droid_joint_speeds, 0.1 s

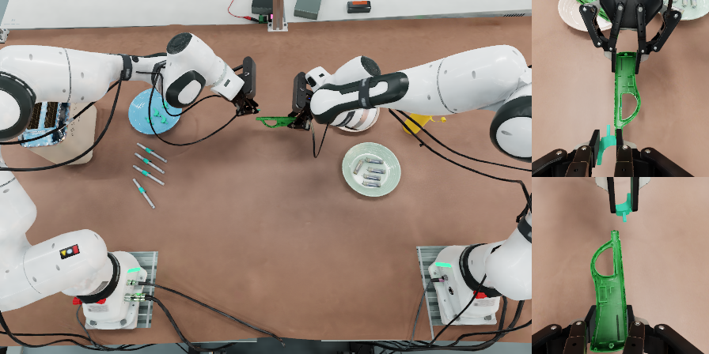R joints 18 37 26 -113 34 167 -80, 496 -34 80, 5 53 -85, 100 -10 0, 37. L joints 23 50 -59 -114 34 152 40, 521 92 127, 1 -48 -88, -100 1 -1, 22. Camera -40 44 1050, 33 1 -95, -2 -100 -2

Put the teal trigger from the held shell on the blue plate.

[0.00, 0.00, 0.00, 0.00, 0.00, 0.00, 0.00, 0.99, 0.40, 0.06, -0.18, -0.03, -0.05, -0.27, 0.47, 1.00]
